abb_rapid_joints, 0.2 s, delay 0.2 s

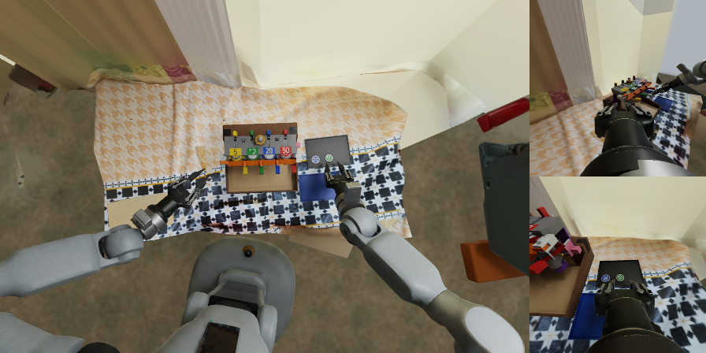R joints 8 32 -86 99 95 -4 26, 561 -249 41, 68 18 -71, 25 -97 0, 39. L joints -29 -10 119 -127 -64 -20 -24, 435 157 190, 78 -52 -35, -55 -83 0, 23. Camera 364 -40 1082, 10 2 -99, 18 -98 0
T_ROB_R: MoveAbsJ [8.1,32.3,-86.5,99.0,94.7,-4.2,25.8], vmax, fine, tool0;
T_ROB_R: g_MoveTo 39.2;
T_ROB_L: MoveAbsJ [-29.0,-10.1,118.6,-127.2,-64.2,-20.4,-23.8], vmax, fine, tool0;
T_ROB_L: g_MoveTo 23.1;

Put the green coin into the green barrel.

T_ROB_R: MoveAbsJ [7.3,33.2,-86.3,97.8,94.7,-3.7,25.4], vmax, fine, tool0;
T_ROB_R: g_MoveTo 40.8;
T_ROB_L: g_MoveTo 22.2;
